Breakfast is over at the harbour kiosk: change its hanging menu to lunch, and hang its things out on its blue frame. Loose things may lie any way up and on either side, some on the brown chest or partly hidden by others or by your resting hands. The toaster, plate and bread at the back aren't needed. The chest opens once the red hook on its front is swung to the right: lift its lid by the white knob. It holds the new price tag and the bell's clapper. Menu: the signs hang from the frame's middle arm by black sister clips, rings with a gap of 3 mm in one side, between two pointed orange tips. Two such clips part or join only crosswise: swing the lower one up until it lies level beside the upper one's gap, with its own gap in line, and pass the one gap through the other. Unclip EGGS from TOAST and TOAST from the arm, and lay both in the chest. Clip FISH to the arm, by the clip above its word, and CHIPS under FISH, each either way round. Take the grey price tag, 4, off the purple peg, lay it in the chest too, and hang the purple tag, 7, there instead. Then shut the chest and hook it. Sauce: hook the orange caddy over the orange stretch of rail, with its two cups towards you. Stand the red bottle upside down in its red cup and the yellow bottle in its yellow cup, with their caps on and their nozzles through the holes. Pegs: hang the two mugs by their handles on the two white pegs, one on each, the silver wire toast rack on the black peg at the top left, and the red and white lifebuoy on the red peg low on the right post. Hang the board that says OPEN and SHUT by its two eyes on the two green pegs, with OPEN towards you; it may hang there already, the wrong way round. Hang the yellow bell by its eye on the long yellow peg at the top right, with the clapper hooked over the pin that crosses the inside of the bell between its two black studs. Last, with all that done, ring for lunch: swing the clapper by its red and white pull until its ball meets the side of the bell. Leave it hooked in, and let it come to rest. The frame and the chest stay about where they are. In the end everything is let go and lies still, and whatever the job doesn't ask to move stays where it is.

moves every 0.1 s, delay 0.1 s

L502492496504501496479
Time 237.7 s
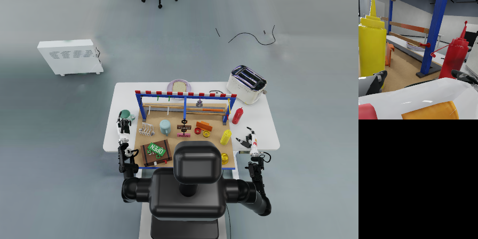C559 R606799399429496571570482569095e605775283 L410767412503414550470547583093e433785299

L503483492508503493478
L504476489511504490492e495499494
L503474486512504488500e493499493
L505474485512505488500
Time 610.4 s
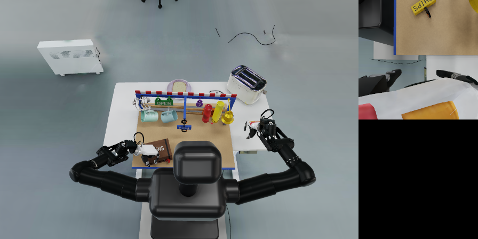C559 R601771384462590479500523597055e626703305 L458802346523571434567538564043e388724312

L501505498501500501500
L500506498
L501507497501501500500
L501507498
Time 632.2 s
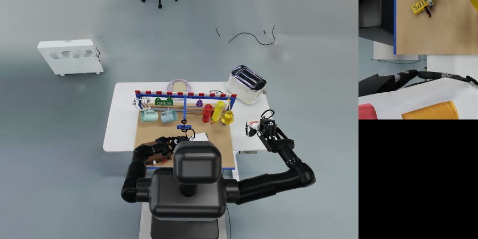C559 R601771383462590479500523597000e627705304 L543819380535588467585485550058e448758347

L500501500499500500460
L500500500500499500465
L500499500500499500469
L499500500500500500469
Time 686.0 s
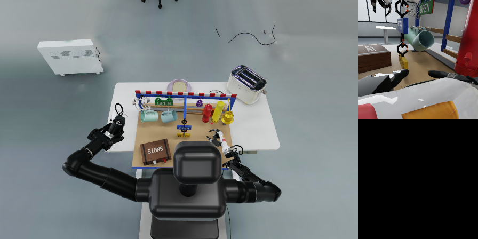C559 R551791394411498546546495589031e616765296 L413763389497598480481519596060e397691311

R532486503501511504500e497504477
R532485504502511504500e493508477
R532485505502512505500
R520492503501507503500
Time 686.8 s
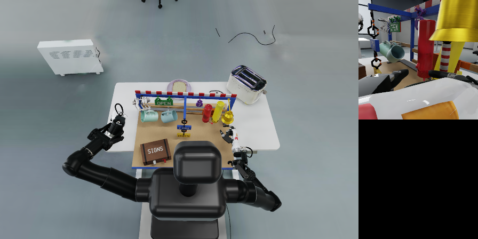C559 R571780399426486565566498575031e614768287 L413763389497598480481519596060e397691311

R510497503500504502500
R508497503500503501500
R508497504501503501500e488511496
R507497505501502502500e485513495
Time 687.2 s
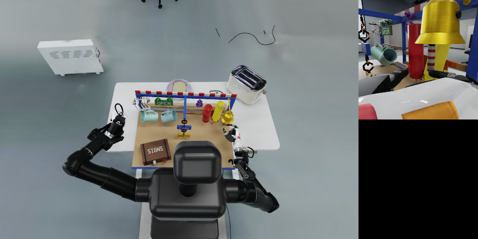C559 R574778401429484569570498572031e611770286 L413763389497598480481519596060e397691311

R508501504499503502500
R507500504500503501500
R506498504501503501500
R506498504e490508499
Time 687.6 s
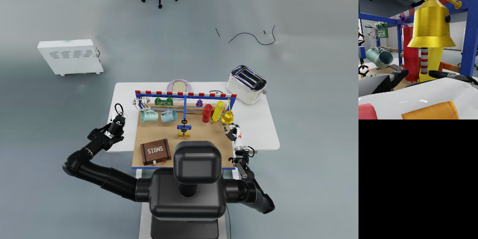C559 R576778402432483571572500569031e607773285 L413763389497598480481519596060e397691311

R504500502e491507498
R503502500
R502503500
R501502500
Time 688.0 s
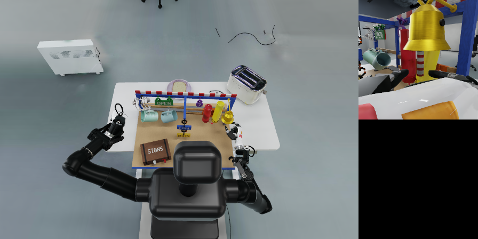C559 R577777403432482572573500569031e605775285 L413763389497598480481519596060e397691311

R501502500
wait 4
R496499504
R492498509
R494497507
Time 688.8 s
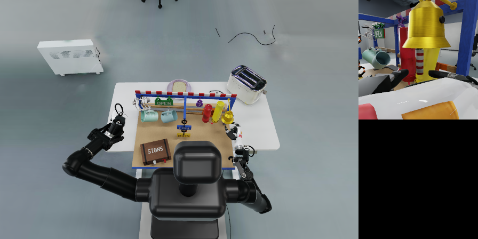C559 R576778404433483572573500568031e604776286 L413763389497598480481519596060e397691311

R495497506e490507505
R494498507e487509505
R494497507
R496497505
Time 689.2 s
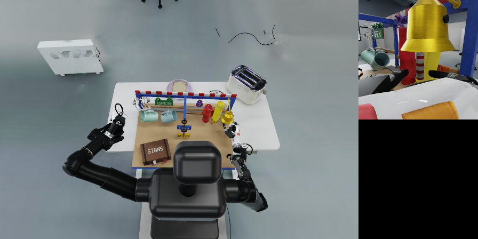C559 R574777406433483572573500568031e602778288 L413763389497598480481519596060e397691311

R496498505
R495498506
R494498506e490506506
R496498504e489506503
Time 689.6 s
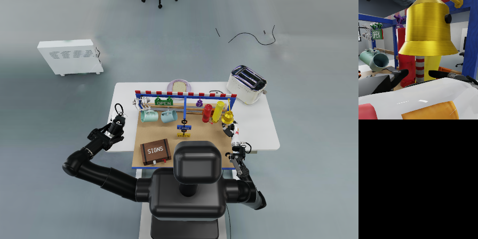C559 R572777409432483572573500569031e600779291 L413763389497598480481519596060e397691311

R499498502
R500498501
hold
hold
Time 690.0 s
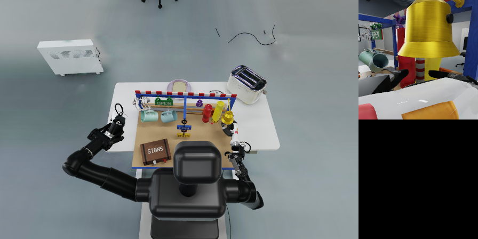C559 R572777409433483572573500568031e598780291 L413763389497598480481519596060e397691311

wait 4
R500500500500500500464
R500500500500500500464
R500500500500500500493
R500500500500500500493
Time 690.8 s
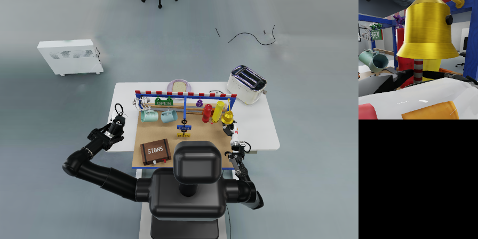C559 R572777409433483572573500568011e597780291 L413763389497598480481519596060e397691311

R500500500500500500493
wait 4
R495499500500500507493
R490499500500500514493
R489498500500500516493
R490499500500500516493
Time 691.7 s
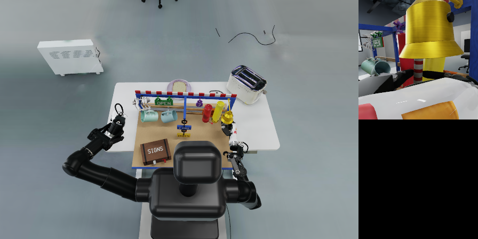C559 R569776409435474572572510569011e595782291 L413763389497598480481519596060e397691311

R490498500500500516493
R491499499500500515493
R495500499500500510493
R496500500500500508493e501500500
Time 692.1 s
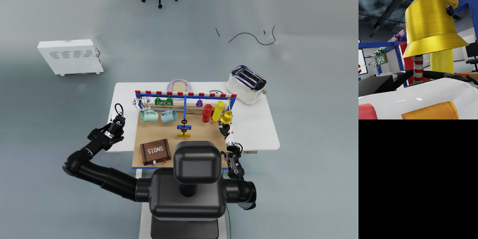C559 R565775409442461571568525569011e589784291 L413763389497598480481519596060e397691311

R495499500500500510493e501500501
R494499500500500510493
R495498500500500510493
R495498500500500510493
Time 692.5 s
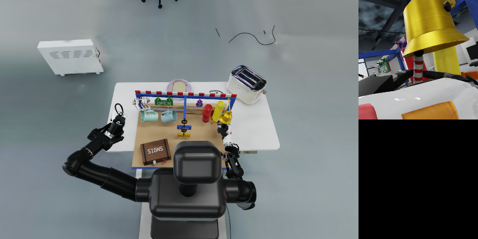C559 R563774409448453571564534569011e588784291 L413763389497598480481519596060e397691311

R497499500500501506493
Re505498501
R501502499e508498501
R501502500
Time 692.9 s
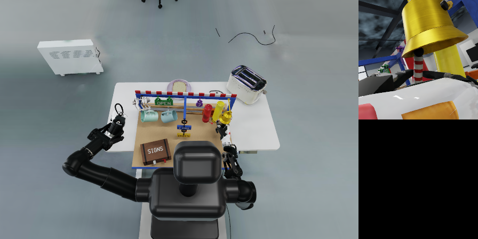C559 R562773409452449572562539568011e587785291 L413763389497598480481519596060e397691311

hold
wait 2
R504503500500500493493
R507505500500500486493
R509505500499500484493
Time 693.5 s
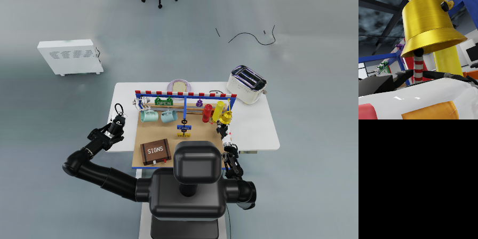C559 R563774409449453572564534569011e589784291 L413763389497598480481519596060e397691311

R510505500499500484493
R510504499500499484493
R509503500500499485493
R506502500499500490493
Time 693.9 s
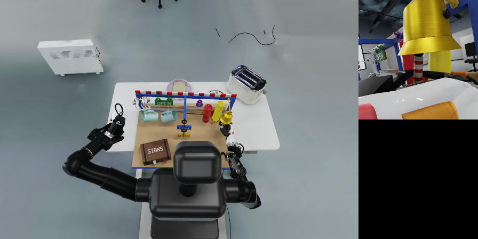C559 R567776409438467571571516569011e596781292 L413763389497598480481519596060e397691311

R505501500500500492493e499500499
R505501500500500491493e498501498
R508502500499501490493
R505501499500500494493
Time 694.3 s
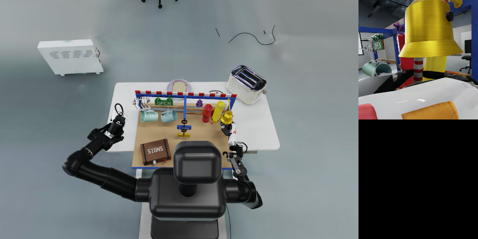C559 R570776409435477572573507568011e598780292 L413763389497598480481519596060e397691311

R504500499500499494493
R506500499500500491493
R505500500500500493493e498501498
Re494503498
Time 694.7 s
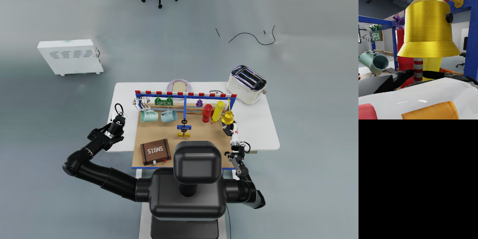C559 R572776409433482572573501569011e600779292 L413763389497598480481519596060e397691311

hold
hold
hold
hold
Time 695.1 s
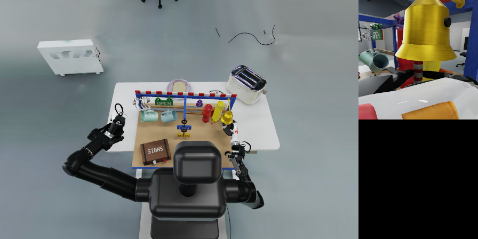C559 R572776409432483572573500569011e599780291 L413763389497598480481519596061e397691311

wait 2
R500500500500500500531
R500500500500500500531
R500500500500500500518
R500500500500500500505
hold
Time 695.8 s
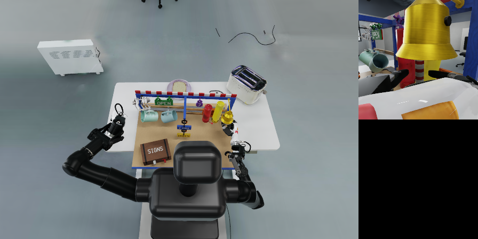C559 R572776409432483572573500569031e599780291 L413763389497598480481519596061e397691311

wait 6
R509502490
R518505480
R525500477500501498500
R528493478500502497500
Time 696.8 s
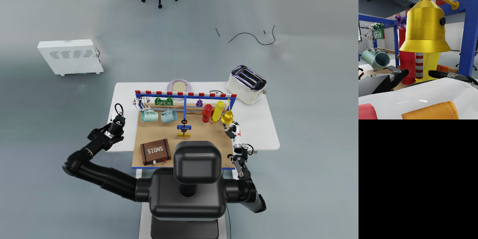C559 R577777404432483572573500569031e601778286 L413763389497598480481519596061e397691311

R521491484500502498500
R520490485500502497500
R524487483500502496500
R528486482500503495500
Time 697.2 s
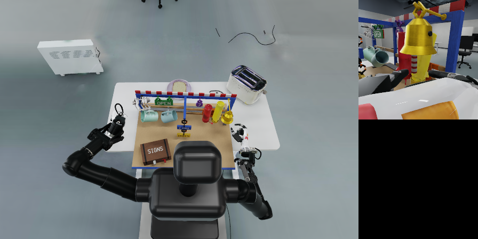C559 R588773396434486574575496566031e605773277 L413763389497598480481519596061e397691311

R518491488500502497500
R516492489500502498500
R518490488500502497500
R517489488500502497500
